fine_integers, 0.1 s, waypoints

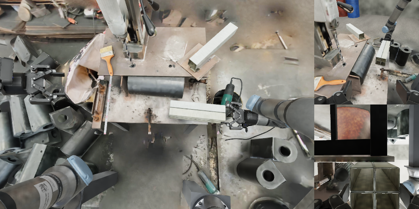R 454 -392 39, 4 100 -9, -100 4 1, 87. L 429 282 366, 27 -82 -50, -95 -31 -1, 82. Camera 213 -112 893, 30 8 -95, 10 -99 -5
45435,-39200,3863,-12369,12996,11436,8708,42892,28192,36605,18718,-13583,10802,8228

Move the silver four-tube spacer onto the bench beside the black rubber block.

45473,-38374,3952,-12424,12894,11449,8760,42924,28259,36683,18765,-13566,10694,8219
